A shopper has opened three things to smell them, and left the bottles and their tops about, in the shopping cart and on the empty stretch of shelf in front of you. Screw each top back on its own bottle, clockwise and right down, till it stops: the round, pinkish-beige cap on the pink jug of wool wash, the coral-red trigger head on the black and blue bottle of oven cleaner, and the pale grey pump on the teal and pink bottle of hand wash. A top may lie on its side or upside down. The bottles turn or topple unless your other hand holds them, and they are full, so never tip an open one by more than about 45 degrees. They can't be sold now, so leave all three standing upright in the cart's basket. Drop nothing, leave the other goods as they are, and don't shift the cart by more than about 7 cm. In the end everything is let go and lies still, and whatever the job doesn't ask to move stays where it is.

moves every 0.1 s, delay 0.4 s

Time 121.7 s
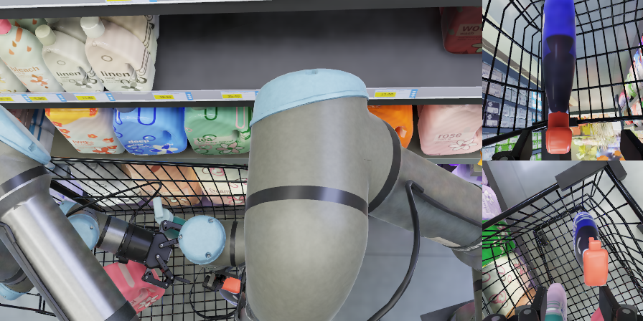C567 R465794318502599515459515410052 L440815323584549477529495596080

R502499502 L498496502
hold
hold
hold
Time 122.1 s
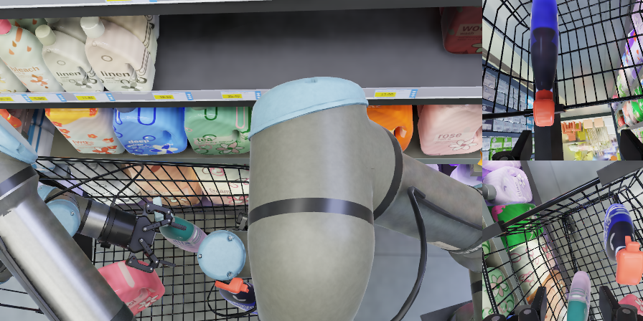C567 R469792324500596528464527411052 L435806328583552481527492596080

hold
hold
hold
hold
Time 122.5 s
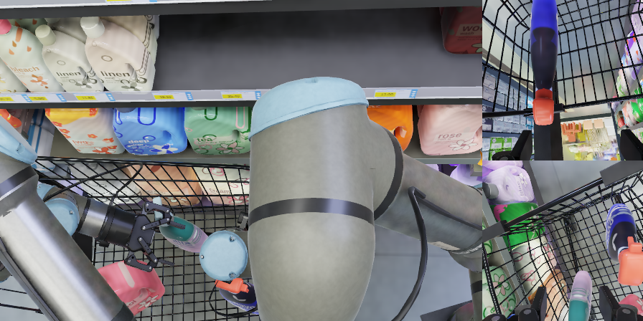C567 R469792324500596528464527411052 L436806328583552481527492596080

hold
hold
hold
hold
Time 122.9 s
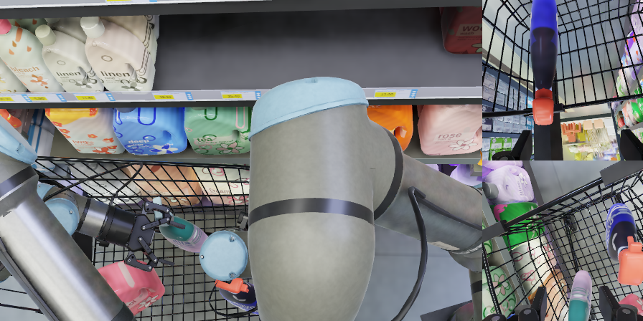C567 R469792324500596528464527411052 L436806328583552481527492596080

hold
hold
